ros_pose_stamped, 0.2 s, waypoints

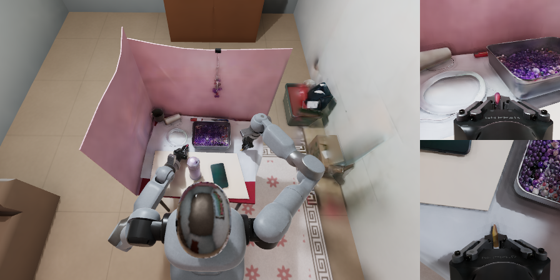R 530 -218 16, -5 18 -98, 94 35 2, 9. L 548 143 14, 84 -32 -44, -35 -94 0, 11. Camera -84 -18 1294, 47 1 -88, 2 -100 0
right_pose: {position: {x: 0.5297, y: -0.2183, z: 0.0159}, orientation: {x: -0.565, y: -0.819, z: -0.061, w: 0.074}}
right_gripper: {position: 0.0091}
left_pose: {position: {x: 0.5478, y: 0.1434, z: 0.0142}, orientation: {x: 0.835, y: -0.152, z: 0.521, w: 0.095}}
left_gripper: {position: 0.0108}

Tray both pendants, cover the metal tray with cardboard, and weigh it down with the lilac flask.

right_pose: {position: {x: 0.5321, y: -0.2192, z: 0.0370}, orientation: {x: -0.566, y: -0.819, z: -0.064, w: 0.072}}
right_gripper: {position: 0.0019}
left_pose: {position: {x: 0.5485, y: 0.1432, z: 0.0344}, orientation: {x: 0.834, y: -0.151, z: 0.523, w: 0.094}}
left_gripper: {position: 0.0011}
